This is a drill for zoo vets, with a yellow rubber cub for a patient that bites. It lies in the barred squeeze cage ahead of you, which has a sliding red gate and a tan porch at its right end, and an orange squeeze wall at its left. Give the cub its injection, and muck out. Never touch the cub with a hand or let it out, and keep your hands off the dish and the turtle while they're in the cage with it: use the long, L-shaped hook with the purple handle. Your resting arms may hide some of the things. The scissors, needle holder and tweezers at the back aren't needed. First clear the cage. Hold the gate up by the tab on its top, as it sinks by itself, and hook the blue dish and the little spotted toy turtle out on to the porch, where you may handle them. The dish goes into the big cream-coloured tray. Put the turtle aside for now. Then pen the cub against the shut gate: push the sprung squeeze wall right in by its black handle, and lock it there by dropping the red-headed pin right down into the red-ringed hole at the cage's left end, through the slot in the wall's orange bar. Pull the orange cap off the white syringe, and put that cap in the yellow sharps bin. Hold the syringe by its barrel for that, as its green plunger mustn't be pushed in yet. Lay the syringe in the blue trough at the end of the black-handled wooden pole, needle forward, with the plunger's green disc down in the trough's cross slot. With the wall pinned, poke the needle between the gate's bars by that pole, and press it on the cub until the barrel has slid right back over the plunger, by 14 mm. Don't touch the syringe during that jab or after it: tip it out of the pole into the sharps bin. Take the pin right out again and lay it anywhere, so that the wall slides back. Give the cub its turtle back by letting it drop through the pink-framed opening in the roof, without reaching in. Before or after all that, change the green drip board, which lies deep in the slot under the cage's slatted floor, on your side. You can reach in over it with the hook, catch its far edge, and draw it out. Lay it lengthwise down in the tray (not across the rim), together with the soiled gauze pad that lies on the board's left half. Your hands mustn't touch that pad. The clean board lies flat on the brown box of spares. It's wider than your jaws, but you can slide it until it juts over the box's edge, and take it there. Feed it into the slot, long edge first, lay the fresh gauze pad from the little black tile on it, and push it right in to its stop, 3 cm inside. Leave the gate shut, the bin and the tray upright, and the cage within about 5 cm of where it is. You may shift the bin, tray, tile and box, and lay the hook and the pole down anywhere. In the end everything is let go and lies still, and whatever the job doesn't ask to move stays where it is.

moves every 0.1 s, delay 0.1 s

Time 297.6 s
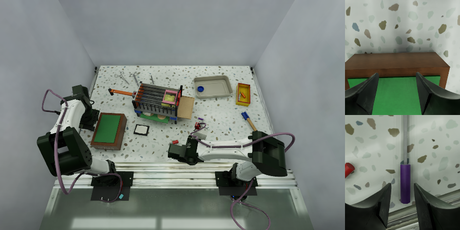C561 R528703317522576561595499467035 L396693343462592504505498600057

R483478524508481485500 L501514495497500499500
R482484526509480482500 L502514494497500499500
R480486527509480482500 L502514494496500499500
R476486528510480483500 L502512494496500499500
R474485529511480484500 L501507497
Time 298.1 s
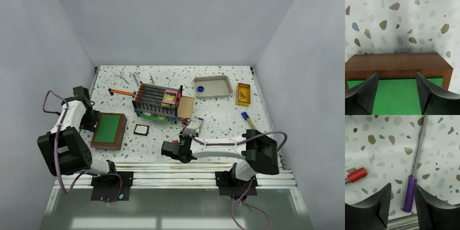C561 R524698324522566572597481488035 L396695342462592502505500600057

R473486529511480484500 L500504499
R472486528512481484500 L500504499
R470487526512481485500 L500504499
R467487525512481485500 L500504499
R466487523512481485500 L500504499
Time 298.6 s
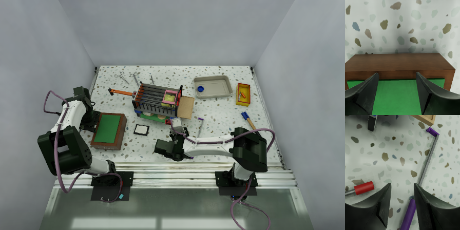C561 R517697332518554582591459507035 L396695342462593502505500600057

R465488521513481485500 L500504498
R464488519513482486500 L500504499
R464488517514482486500 L500504499
R467490514514483485500 L500504499
R468492510513483483500 L500504499
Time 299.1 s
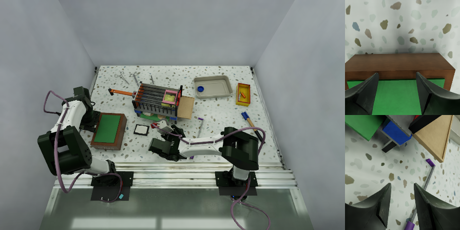C561 R507695340509538592575437519035 L396695342462593502505500600057

R469493506513484482500 L500504499
R468492504513484482500 L500504499
R468491502513485483500 L500504499
R469490501513485483500 L500504499
R468490500512485483500 L500504499
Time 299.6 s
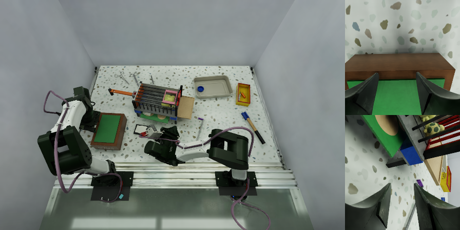C561 R499695342500525597550416521035 L396695342462593502505500600057

R467489500512485483500 L500504498
R466489499511485483500 L500504498
R466489498511485484500 L500504499
R468489497512485484500 L500504499
R468489497512484485500 L500504499
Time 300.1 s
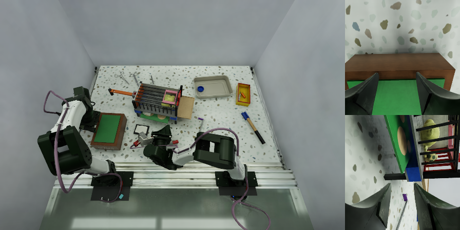C561 R490695343492515599521404516035 L396695342462593502505500600057

R468490501513484485500 L500504498
R469490505512483487500 L500504499
R472489504510485493500 L500504499
R475488506507487499500 L500504499
R477487507505490505500 L500504499
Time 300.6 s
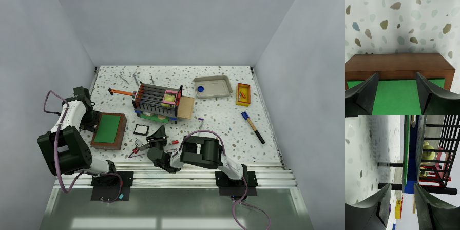C561 R485698344483508598496400507035 L396695342462593502505500600057

R479489509503492507500 L500504499
R481492510502493508500 L500504499
R481493509502493508500 L500504499
R481494508502492509500 L500504498
R480495508502492509500 L500504499
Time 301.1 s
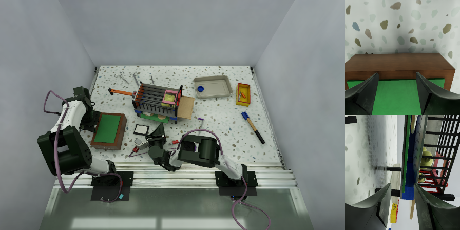C561 R484698347482507598494400506035 L396695342462593502505500600057

R481493506502493509500 L500504498
R482491504502493509500 L500504499
R482489502502493510500 L500504499
R483488501502493510500 L500504499
R483489501501493510500 L500504499
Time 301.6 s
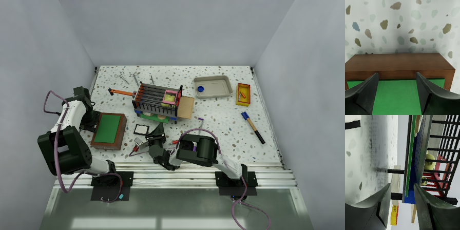C561 R483699348482506598494400505035 L396695342462593502505500600057

R483489501501493509500 L500504498
R485490501501494508500 L500504499
R489492501501496507500 L500504499
R494495500501497505500 L500504499
R498498500500499503500 L500504499
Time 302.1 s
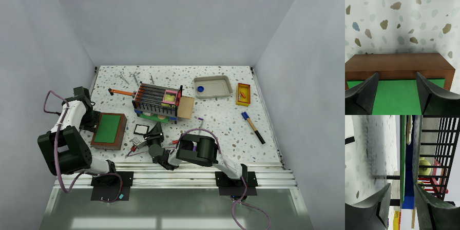C561 R479697349476504597500400504035 L396695342462593502505500600057

L500504498
R501502500 L500504499
R502502500 L500504499
R502502500 L500504499
R502502500 L500504498
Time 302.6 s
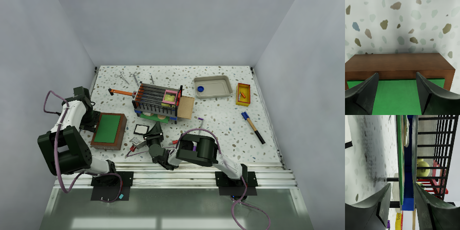C561 R479696349475503597502400504035 L396695342462593502505500600057

R501501500 L500504498
R501501500 L500504499
L500504499
R498504509499500497500 L509504494
R494507518499500496500 L518505490497500499500
R493503525500500498500 L522505489497500499500
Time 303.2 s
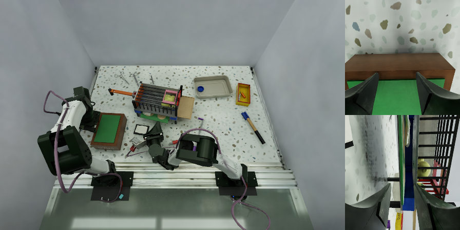C561 R479697350476504597501400504035 L396695342461592502505500600057

R493501528501500500500 L526505489496499498500
R495501518 L523505488496499496500
R494501508 L524505487496499495500
R494501501500497498500 L526505487496499494500
R494502499500497498500 L525505487496499494500
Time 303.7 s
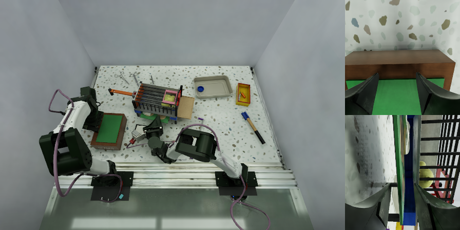C561 R479697358478503598503400504035 L400695342457590503506500600057

R495502498500498498500 L526505487496499494500
R495501498 L524505486496499494500
R496501498 L525505486496499493500
R497501499 L522505486496499493500
L521505489496499493500
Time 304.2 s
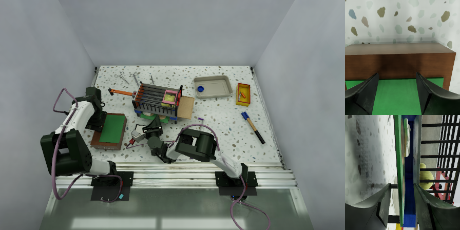C561 R478697358477503597503400504035 L404695342456590503506499600057

L520505491497500493500
L521504494497500493500
L520504495498500493500
L519504494497500493500
L517504493497500493500
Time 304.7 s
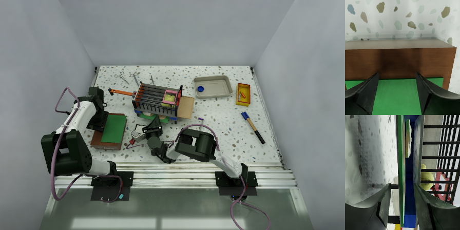C561 R478697358477504597501400504035 L406695342456590503505499600057

L516505493497500493500
L516504493497500493500
L516505493497500493500
L516504493497500493500
L516505493497500493500
L516505493497500493500
R501500500500500500474 L519504493497500493500
R501500500500500500474 L522503493497501493500
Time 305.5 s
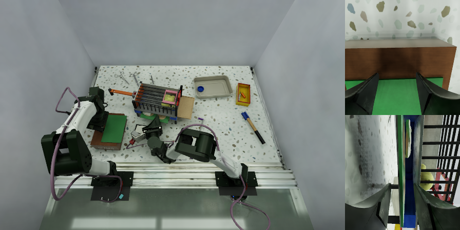C561 R478697358477504597501400504030 L406695342456590503505499600057

R500500500500500500480 L521503493497501493500
R500500500500500500490 L519503492497500493500
R500500500500500500491 L516503492497500493500
R501500500500500500495 L515503492497500493500
L515503492497500493500
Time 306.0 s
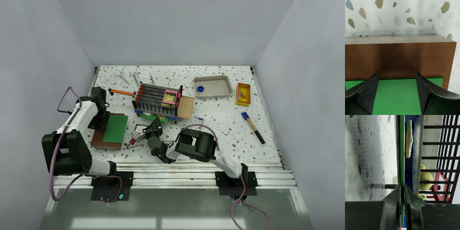C561 R478697358477504597500400504004 L408695342456590504506499600057

L515503492497500493500
L515503492497500493500
L515503492497500493500
L515503492497500493500
L515503492497500493500
L515503492497500493500
L515503492497500493500
L515503492497500493500
L515503492497500493500
L515503492497500493500
R500501485 L508491495498500495500
R499502470499500501497 L500479498499500498500
R499502470 L500478499
R497503463 L500473503501507501500
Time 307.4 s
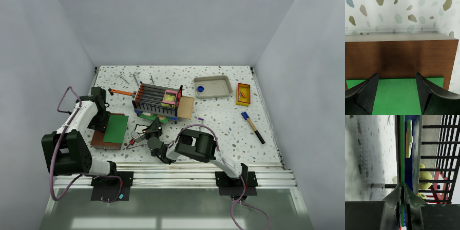C561 R477697354476503597501400503004 L409693342458591503506500600057

R497503463 L502472504501514502500
R497502462 L508474502500522502500
R495500459499501500497 L512474503501526502500
R493496458499501501497 L516476504501530502500
R491492459499501503497 L518480505501531502500
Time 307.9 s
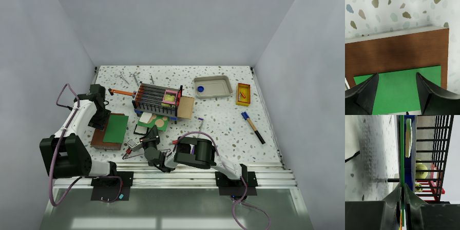C561 R474696344476503597502400503004 L410690342458590508522501598057

R495482463499501501497 L518483505501531502500
R499470467499501499497 L518486505501531502500
R506454486501501496497 L517488504501529502500
R511439502502500496497 L515491502500527502500
R514437511502499495497 L513492502500524501500
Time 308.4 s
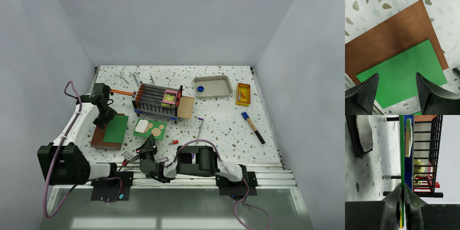C561 R472691331472505596504400506004 L416686344462590522556503583057

R514440512502497494497 L513493502500524501500
R514445513502497493497 L513492502501523501500
R513450511502496492497 L513492503502523501500
R515451511503495492497 L514492503502523501500
R518450513503494492497 L514492504502523501500
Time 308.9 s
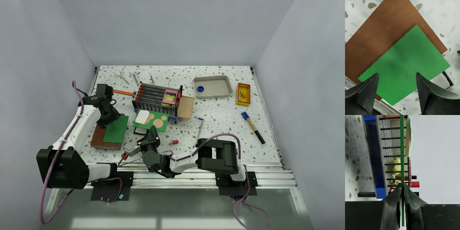C561 R475674335469504595506400506004 L420686343467590528572505569057

R520453514503495492497 L514493504501522501500
R523454519503496492497 L514493504501522501500
R524456521503495492497 L514493504502523501500
R524462521503495491497 L514493504502522501500
R527466524503495491497 L515493503502523501500
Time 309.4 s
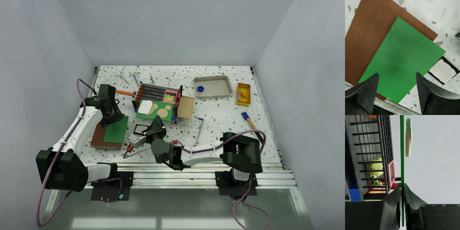C561 R482659341464504593506400507004 L424686344473591533586507550057

R528469526504495491497 L515492504502523500500
R528474526504495491497 L515493504502522500500
R529476528504496491497 L515493504502522500500
R529478529504496492497 L515493504503523500500
R527480527504496493497 L515493504503522500500
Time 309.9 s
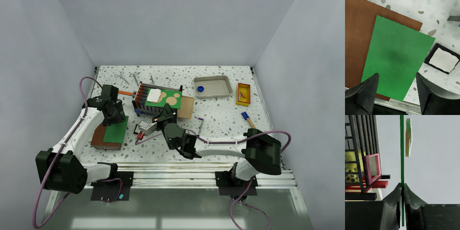C561 R493652352462505592504400507004 L428686344481591537596508528057

R530482528504496493497 L515493504503523500500
R530484528504495494497 L516493505503523500500
R529485526504495494497 L515493504503523500500
R530484527505495495497 L516493504502523499500
R529483526506495496497 L516493504502523499500
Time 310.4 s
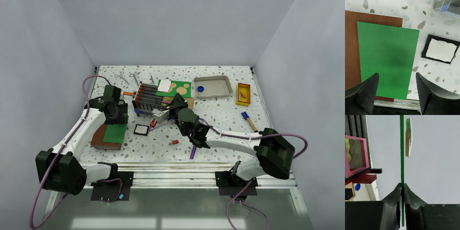C561 R506650366461507592503400509004 L432686345490592539600509503057

R528483525507495497497 L516493504503523499500
R529485525507495497497 L517493504503523499500
R529486525508495497497 L517493504503524499500
R528485523509495497497 L517494504503523499500
R528487523509495497497 L516494504502523499500
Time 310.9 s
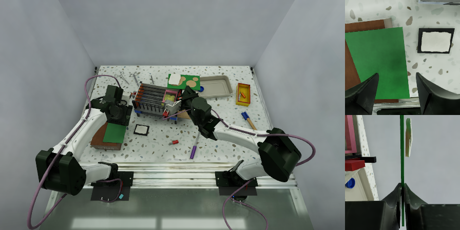C561 R518652377460510591503401512004 L435686345498592539598510482057

R526488523509495497497 L516495504502523499500
R526491524509494497497 L516495504502523499500
R527495524509494496497 L517495504502524498500
R528500524509494496497 L518495504502524498500
R526502522509494495497 L518495504502523498500
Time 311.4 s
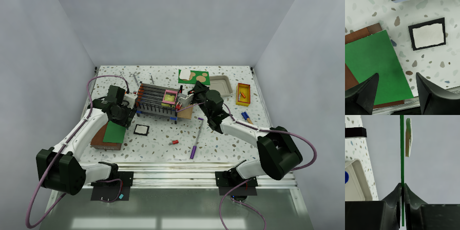C561 R533656388459510591504401513004 L439687345507593537590509458057

R525502521510493496497 L518496505502524498500
R525500520511492496497 L518496505502524498500
R524498519512492496497 L517495505502523498500
R525501518513492495497 L517495505503524498500
R524502517513492495497 L518495505503524498500
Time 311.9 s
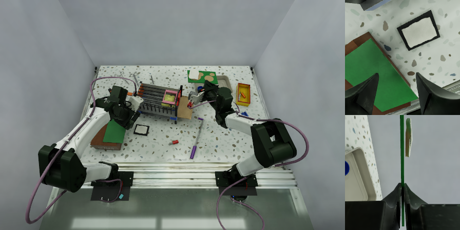C561 R546665397456511589506401515004 L442689344515594532578509438057

R522503515513492494497 L518494505503524498500
R524500517515492494497 L518496505502525498500
R525496519517492494497 L518497506502526497500
R521490518518493494497 L517496506502523497500
R521491516518493493497 L517496506502523497500
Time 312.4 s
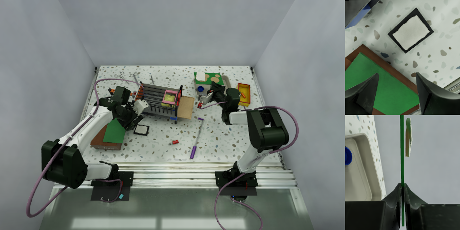C561 R558678404452511587507402516004 L445692344521594525560508421057

R520489515518493493497 L518496506502523497500
R521489515519493492497 L518496506502523496500
R525495514518495492497 L518497506502524496500
R526499512517495492497 L518497507502524496500
R525499510516495491497 L519498507502524496500
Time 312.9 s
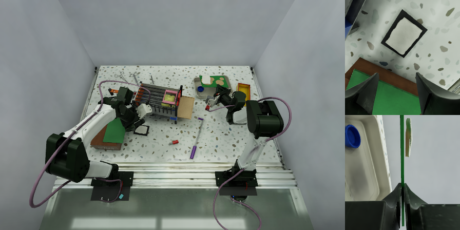C561 R567687407448509585507401515004 L447695345525595518543506410057

R523501509516495491497 L520501507502525496500
R521501508515495491497 L520502507502526496500
R515498508515495491497 L518500507503523495500
R508499506512496491497 L518501508503523495500
R503496505512497491497 L518500508503521494500
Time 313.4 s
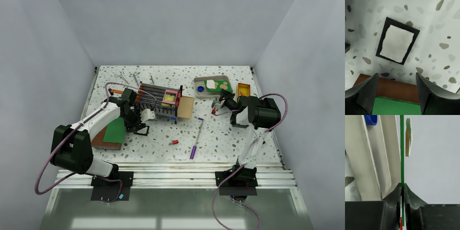C561 R576699408446509584508401515004 L450700345528596508518503402057

R500495505511498491497 L518501507502520494500
R501495505510498491497 L517501506502518494500
R502491506510499491497 L517500506502517494500
R502490506509499492497 L517499506502515494500
R502490506509499492497 L516499505502515495500
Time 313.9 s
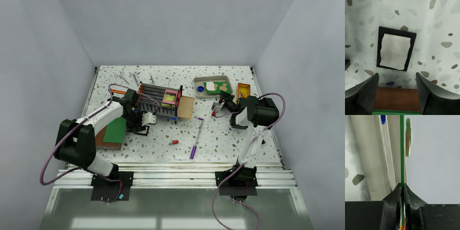C561 R576701407445508583506401514004 L452704345530595502501502400057

R502490506509499492497 L516499505502514495500
R502490506509499492497 L516499505502514495500
R502490506508500492497 L516499505501513494500
R502491505507500493497 L514497504501510494500
R502492503506500495497 L513493504501507494500
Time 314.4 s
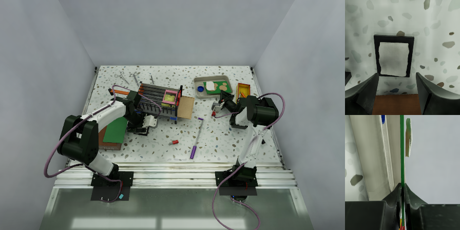C561 R576701408444507583504401512004 L453707345530595498490501401057

R502493502505500496497 L513491505502505494500
R502495501503500498497 L512490505502504495500
R502496501 L512490505502503495500
R501497500 L511491504502503495500
R500498500 L508492503501502496500
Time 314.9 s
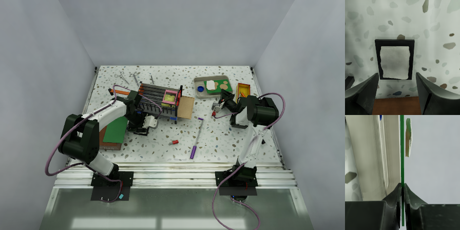C561 R576700409445506583500400507004 L456706346533594498485503401057

L504495500
L501497499
L499498498
L498499498
L498499498
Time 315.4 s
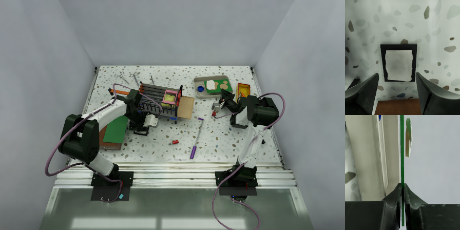C561 R576699409444506583499400507004 L457705347535594498484503401057

hold
hold
hold
hold
hold
hold
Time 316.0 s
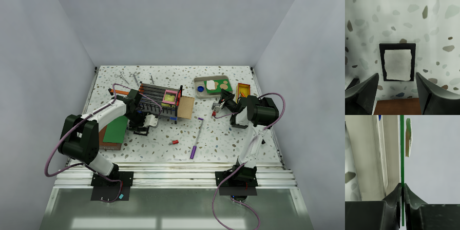C561 R576699409444506583500400507004 L457705346535594497484503401057

hold
hold
R500497508494502498497 L498510500
R500495515488503496497 L497518501500499501500
R497497519482502496497 L498524500
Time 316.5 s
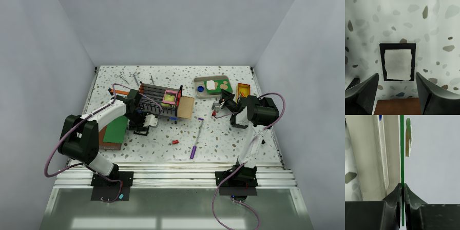C561 R576700409444508583500400510004 L457705347535594498484504401057

R494495519480501495497 L499528498
R493500512484500495497 L499525498
R490513507481500496497 L498519499
R491520504480500496497 L498514499
R493516504482500496497 L498513497
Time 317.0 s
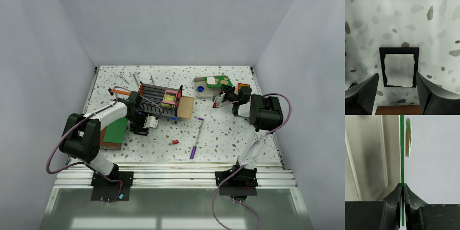C561 R577698416447523581498403526004 L457709347536593499484506401057

R494508505486499496497 L497513496497499502500
R496504504488499497497 L497513495497499502500
R496503503489498497497 L497511495497499502500
R497503503489498497497 L498507497
R497502501491498497497 L499503499
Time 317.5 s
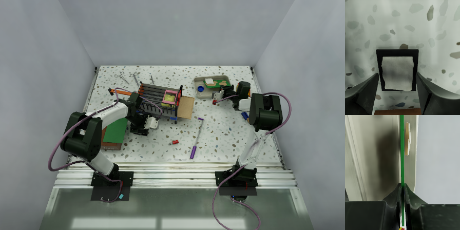C561 R577702419447537576498409542004 L457712347535594498484504401057

R497502499494499497497 L499503499
R496502497496499498497 L499503499
R496501496497499498497 L499503499
R496499497498499498497 L499503499
R496499498499499498497 L499503499
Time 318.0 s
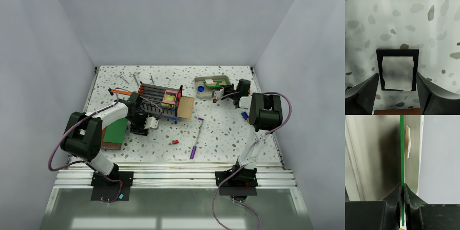C561 R577703420447540574497411546004 L457712347535594498485504401057

R496498498 L499503499
R496498498 L499503499
R497498498 L499503499
R497498499 L499503499
R498499500 L499503499
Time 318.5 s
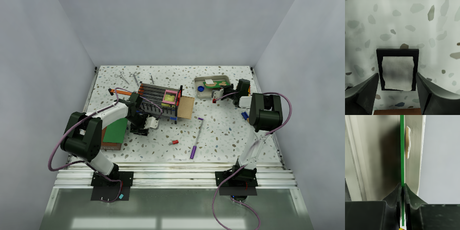C561 R577703419447543574495412547004 L457712347535594498485504401057

R498499500 L499503499
R499498501 L499503499
R499499501 L499503499
R499499501 L499503499
L499503499
L499503499
L499503499
L499503499
L499503499
L499503499
L499502499
R500499500500500500514 L499503499499501501492
R500499500500499500509 L499503499499501501492
R500499500500500500508 L499502500500501501494
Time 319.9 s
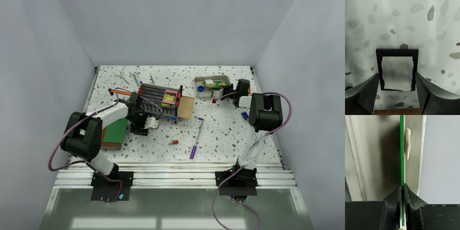C561 R576703419447543573495412547014 L457712346535594497486502401050

L499502502
L499502502
L499502502
R498497500496499499500 L499502502501501500488
R496493501492499498500 L499502502501501500488
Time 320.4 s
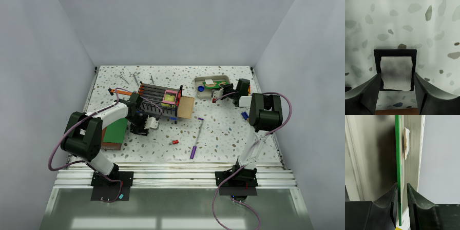C561 R577702419447542573495412547014 L457712346535594497486502401048

R496497500487499498500 L500502503501501500491
R497503497484499497500 L500502503501501500492
R499515492481500497509 L500502503501501500492
R501526488479501497509 L500502503501501500492
R501529487478501497507 L500502503
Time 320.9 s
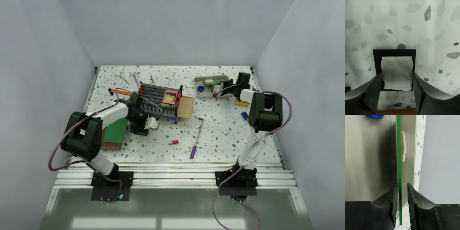C561 R575698422446551567494418558021 L457712346534594497486502401046

R501530488479501496500 L500502503
R501532488479500496500 L500502503
R501537487478500496500 L500502503
R502543486477500497513 L500502503
R502544485476501497513 L500502503
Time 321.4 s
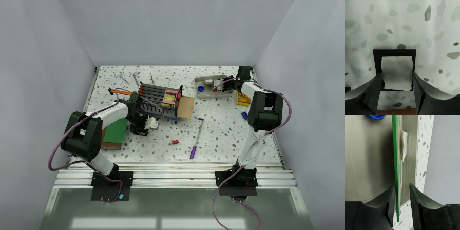C561 R575697422447560560492426567023 L457712346534594497486502401046

R501543485477501497510 L500502503
R501541485478500496500 L500502503
R501540485479500496500 L500502503
R501539485479500496500 L500502503
R502537485482500497500 L500502503
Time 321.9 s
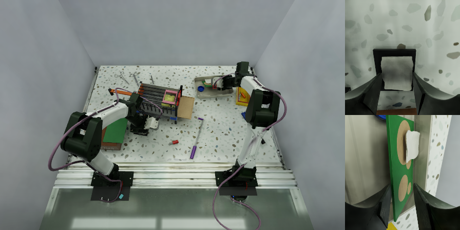C561 R575700422448570549492439578034 L457712346534594497486502401046

R502535485485500497500 L500502503
R505528478487500498500 L500502503
R507521473489501498500 L500502503
R508514474490501498500 L500502503
R509509473491501499500 L500502503
